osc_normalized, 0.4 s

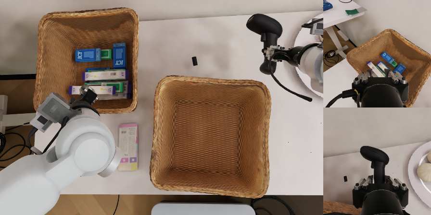R 705 -182 137, 43 23 -87, -2 -96 -27, 35. L 577 333 230, 48 38 -79, 72 -68 10, 39. Camera 433 45 905, 15 10 -98, 0 -99 -10

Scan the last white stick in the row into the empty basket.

[-0.125, -0.203, -0.407, -0.169, 0.145, -0.252, 1.00, -0.256, 0.035, 0.167, 0.037, -0.130, -0.626, 0.13]
